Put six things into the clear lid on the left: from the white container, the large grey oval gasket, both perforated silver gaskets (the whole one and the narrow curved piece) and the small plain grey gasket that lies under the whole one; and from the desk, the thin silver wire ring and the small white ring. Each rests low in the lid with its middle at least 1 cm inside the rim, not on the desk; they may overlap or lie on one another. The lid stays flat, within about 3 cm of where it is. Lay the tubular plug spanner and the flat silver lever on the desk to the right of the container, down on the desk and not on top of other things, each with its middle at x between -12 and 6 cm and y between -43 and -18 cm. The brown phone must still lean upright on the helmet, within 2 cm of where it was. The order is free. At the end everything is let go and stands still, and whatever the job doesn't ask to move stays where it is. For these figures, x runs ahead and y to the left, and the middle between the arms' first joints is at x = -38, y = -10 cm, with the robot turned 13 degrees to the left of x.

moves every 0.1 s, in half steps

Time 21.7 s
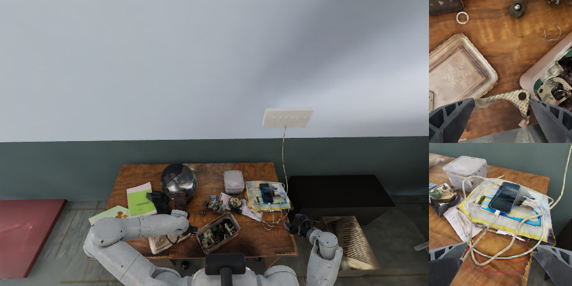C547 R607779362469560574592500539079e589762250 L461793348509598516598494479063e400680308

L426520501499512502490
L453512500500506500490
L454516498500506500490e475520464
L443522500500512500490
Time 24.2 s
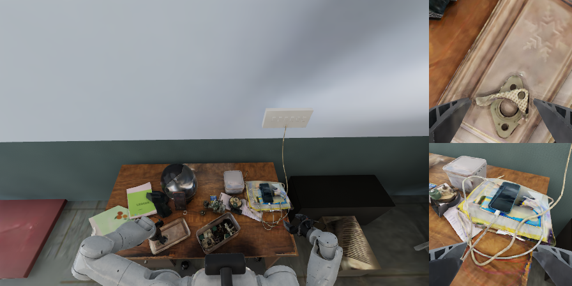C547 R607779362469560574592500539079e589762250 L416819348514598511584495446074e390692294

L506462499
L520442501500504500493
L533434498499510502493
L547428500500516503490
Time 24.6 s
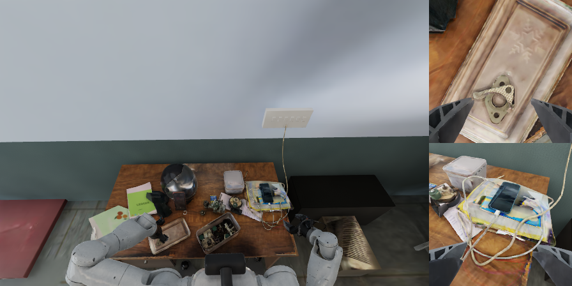C547 R607779362469560574592500539079e589762250 L419810347513599510582495443068e389689290

L552424499499518504493
L551428498499516504500
L545436499497514503500
L527464499499508502500e515462513
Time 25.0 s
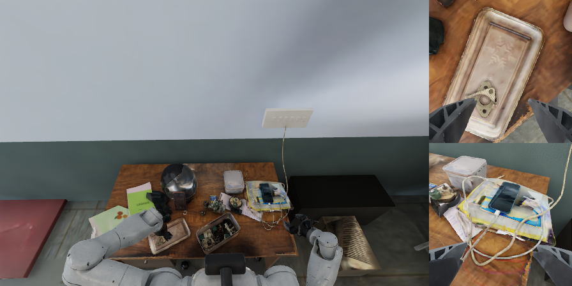C547 R607779362469560574592500539079e589762250 L429796347511599507575496434062e390682289

L510486503e511476512
hold
hold
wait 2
L529498496499506502500
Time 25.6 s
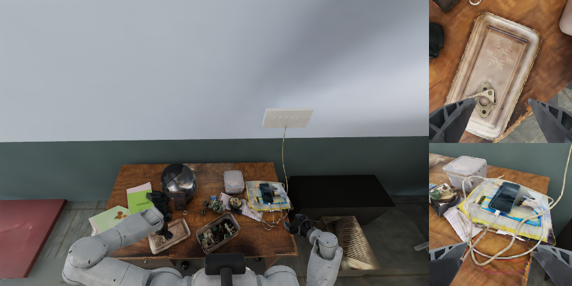C547 R607779362469560574592500539079e589762250 L430795347510599507574497433062e392679291

L560496493497512503500
L557496491497512503500
L557498491497510503500e531474547
L566498490497510503500e542468556
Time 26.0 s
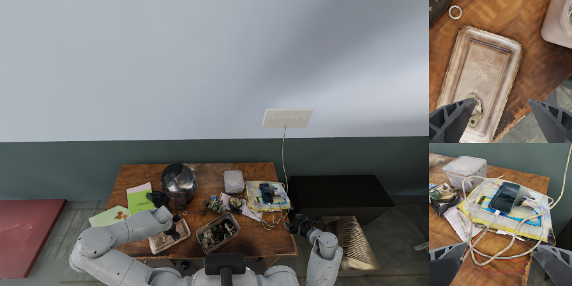C547 R607779362469560574592500539079e589762250 L442794346509599505570498429062e396676298

L574496489497516503500
L549498491497510500500
L550498493499510502500
L562498492497512503500e550480552
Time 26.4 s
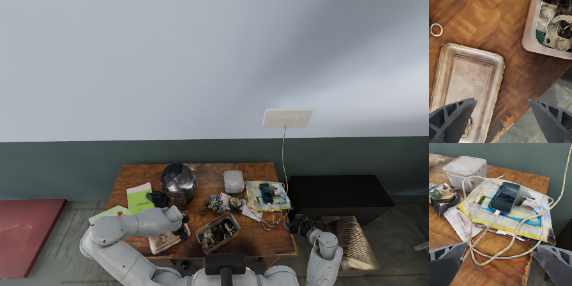C547 R607779362469560574592500539079e589762250 L453793345507600503565498424062e403673307

L578496487497514503500e564478561
L552498494497510503500
L555500491497512503500
L565502491497512503500
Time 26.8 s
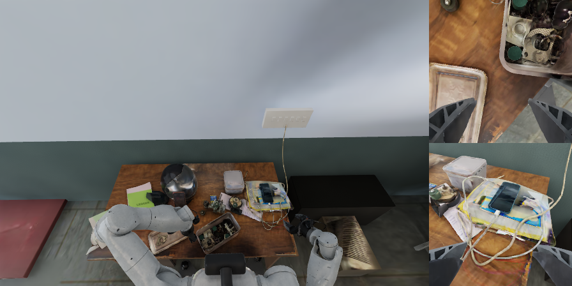C547 R607779362469560574592500539079e589762250 L465792343505600501559498419062e414670317

L576500490497514503500
L552500494499510502500
L551514495499510502500
L558530493497510503500e568514546
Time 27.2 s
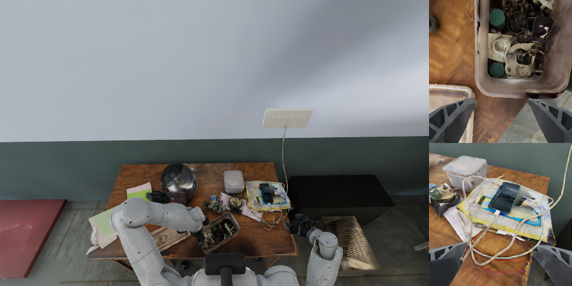C547 R607779362469560574592500539079e589762250 L477794342503600500553498415062e423670324

L563534493497512503500e572518547
L535520495499508502500
L524524496
L520532498499502502500
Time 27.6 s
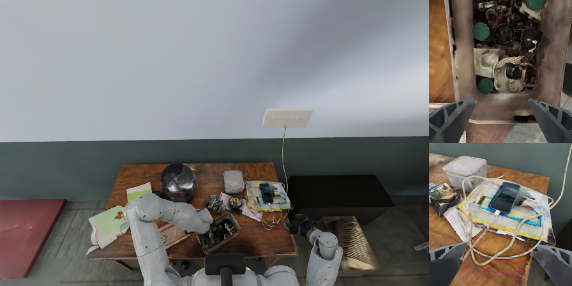C547 R607779362469560574592500539079e589762250 L484799341502600499548499413062e432673330

L519534495497504500500
L518528497
L514522496
L511516496499502502500
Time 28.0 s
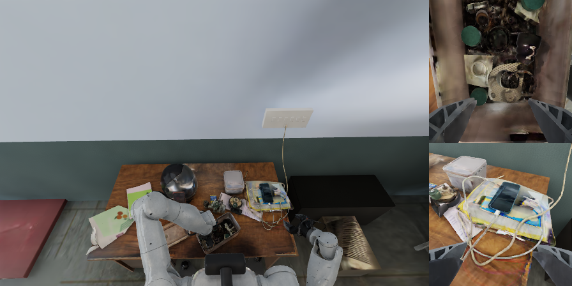C547 R607779362469560574592500539079e589762250 L487804341502600498547498412062e436677333

L510514498
L508512499
L507512498
L508512499
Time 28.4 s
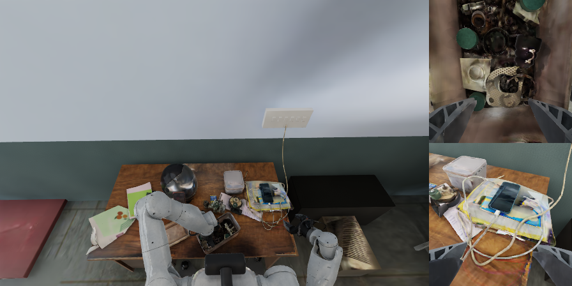C547 R607779362469560574592500539079e589762250 L488807341501600498546498411062e438679335

L508512496
L507508498
L504504498e514496502
Le513494500
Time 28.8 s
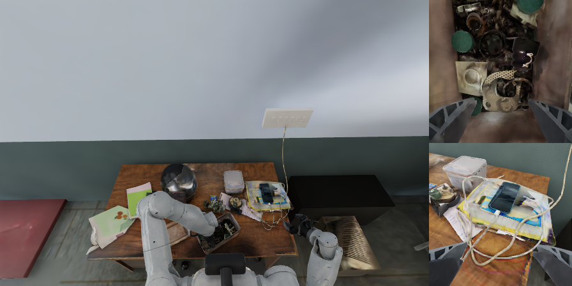C547 R607779362469560574592500539079e589762250 L489808340501600498546498411062e440680335

hold
hold
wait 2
L500514500
L500528500
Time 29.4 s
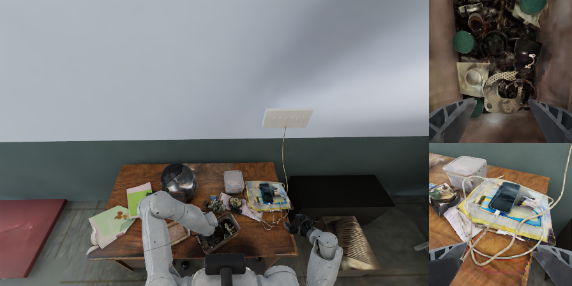C547 R607779362469560574592500539079e589762250 L489809341501600498547498412062e441680336

L498534496
L498530496
L500526497e523508506
L498522499e526504506
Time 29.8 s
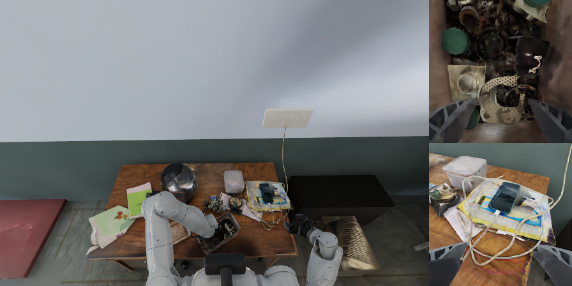C547 R607779362469560574592500539079e589762250 L489815340501600498547498412062e444684337

L496514499
L497510500
L500508497500502500493
L500504497500502500493e510498501
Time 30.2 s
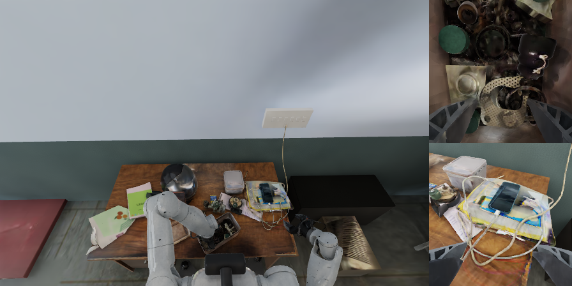C547 R607779362469560574592500539079e589762250 L489816341501600499546498411058e446684338

L500502497500500500486e510496501
L500502497499500502486
L500502497499500502486
L500502497498500499493
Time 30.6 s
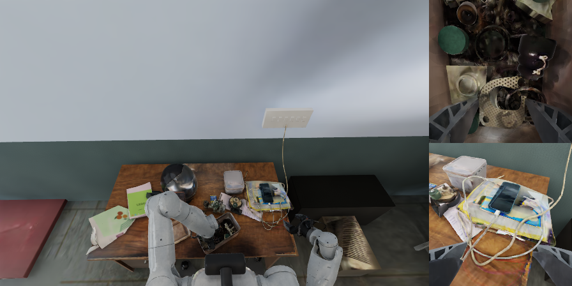C547 R607779362469560574592500539079e589762250 L489816341501600498546498411054e447683338

L500502497498500499493
L500476497500500500493
L498452496
L496426502
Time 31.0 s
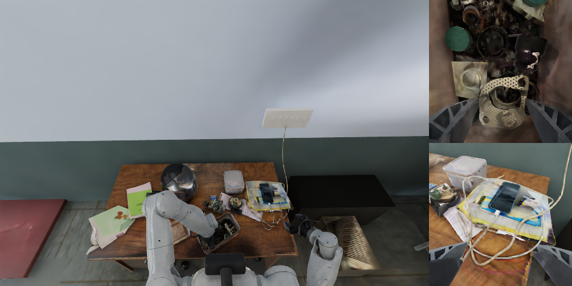C547 R607779362469560574592500539079e589762250 L488810340501600498546498411054e445678336

L492412504
L491408505
L491412505
L495448503
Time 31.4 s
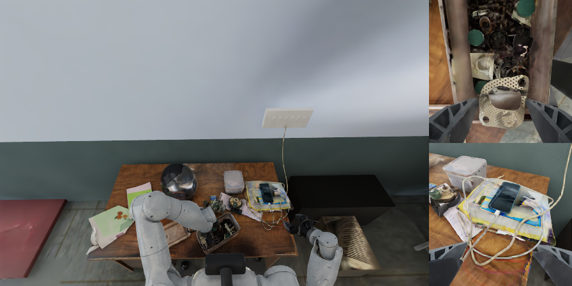C547 R607779362469560574592500539079e589762250 L486795341501600498546498411054e440667329

L500482503
L501500496
L501500496
L501500496
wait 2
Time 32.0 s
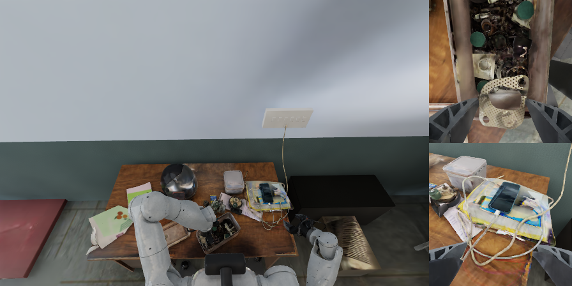C547 R607779362469560574592500539079e589762250 L487793341501600498546498411054e438665328

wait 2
L471500507500498500490
L440500515500496500490
L447500513
L449502512499494502490
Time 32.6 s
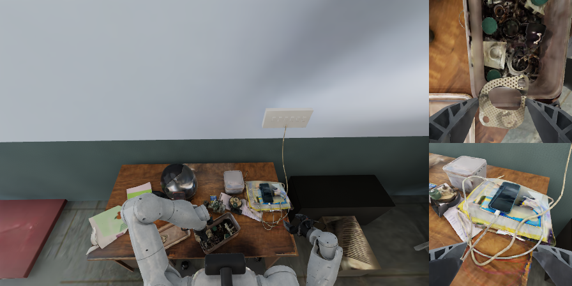C547 R607779362469560574592500539079e589762250 L478793343501600498548498412054e432665325

L438502516500494500490
L428504521500490500490
L431514521500490500490
L431524521500492500490
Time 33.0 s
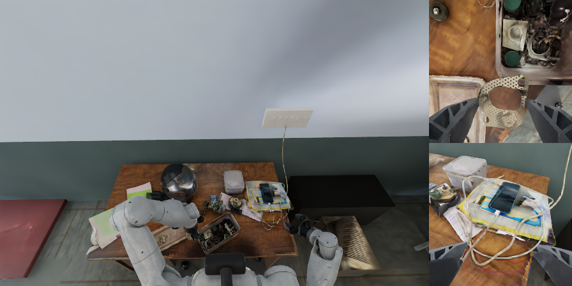C547 R607779362469560574592500539079e589762250 L465795346501600498552498414054e425666322

L432530519500492500490
L453522513500494500490
L454526511500494500490
L447536513500494500490
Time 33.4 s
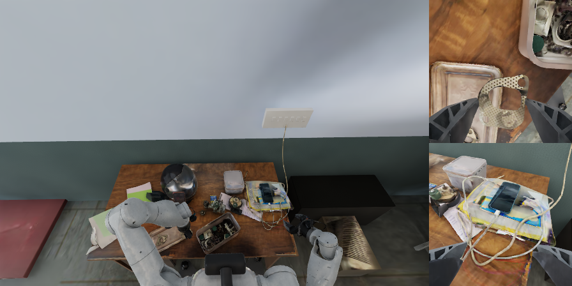C547 R607779362469560574592500539079e589762250 L456799349501600498554498416054e421668321

L436544514500490500490
L458530509500494500490
L457530508500494500490
L450538513500494500490
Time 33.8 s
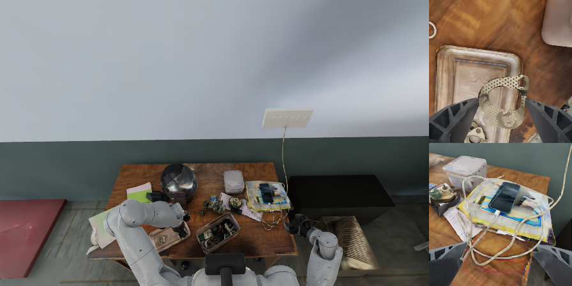C547 R607779362469560574592500539079e589762250 L447806351502600499558498418054e418673322

L444538511499492502490
L450540510500494500490
L450544513500494500490
L457546508499494502490
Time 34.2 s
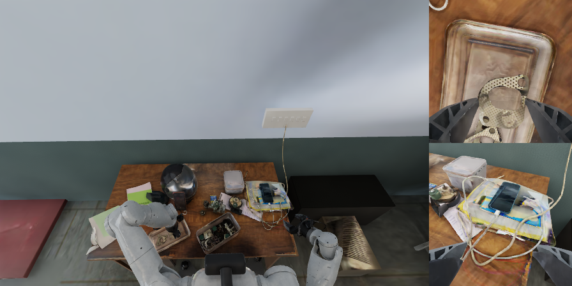C547 R607779362469560574592500539079e589762250 L436815354501600498562498421054e416679323

L471542507
L486534501
L493524499
L499512502501500498514
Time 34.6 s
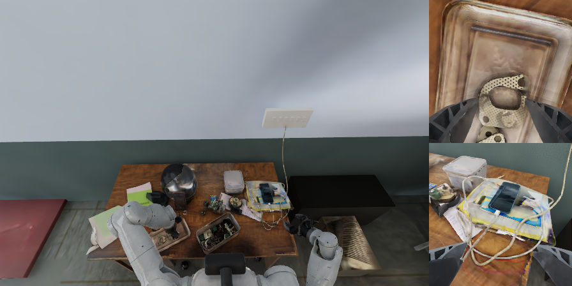C547 R607779362469560574592500539079e589762250 L433821354501600498563497422054e416684325

L500504503501500498513
L500500503500500500509
hold
hold
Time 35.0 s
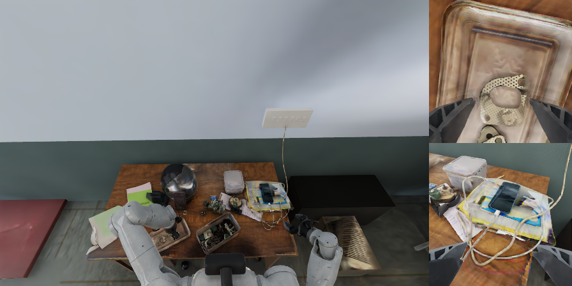C547 R607779362469560574592500539079e589762250 L433821355501600498563498422065e416683325

hold
L501482498
L504462498
L517442498499498502493
L528434495497496503493
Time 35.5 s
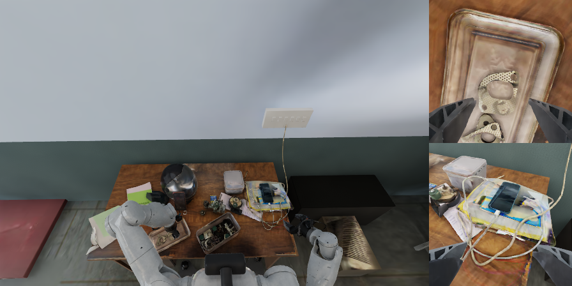C547 R607779362469560574592500539079e589762250 L435815353501600497563497423063e415679323

L540426492498496506486e504452480
L549422491496494507488e510452482
L550428493496496505493
L545436496496498505500
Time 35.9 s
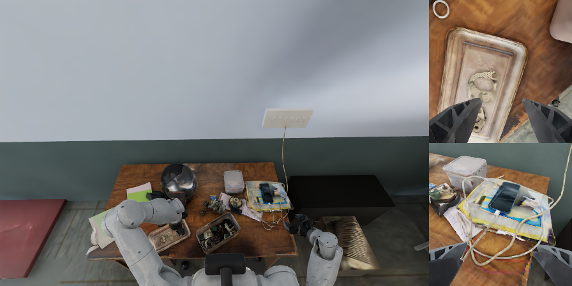C547 R607779362469560574592500539079e589762250 L444799350496600492567497426048e418670320

L525464498
L510486503
hold
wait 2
L526494493497498503500
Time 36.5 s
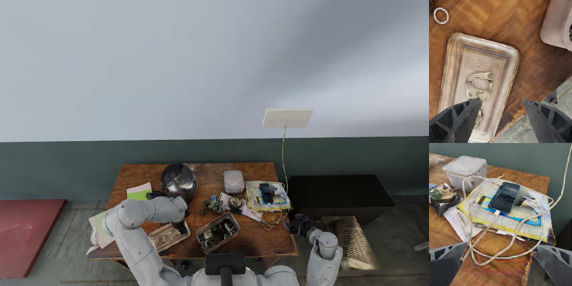C547 R607779362469560574592500539079e589762250 L447796351495600492567497426048e419667320

L555492484496494505500
L553494487497498503500
L551496483495498503500e559486523
L561496480492496506500e576482527
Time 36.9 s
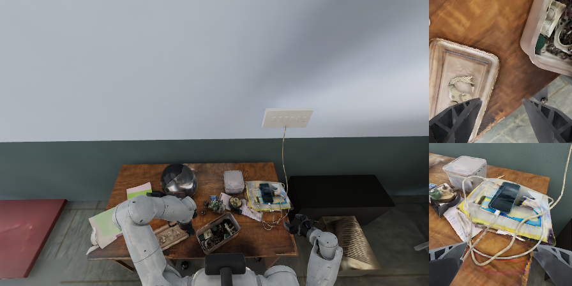C547 R607779362469560574592500539079e589762250 L458794346492599487571496430048e429665324

L568494484495498509500
L543496492
L545498490497498503500
L558500483493494505500
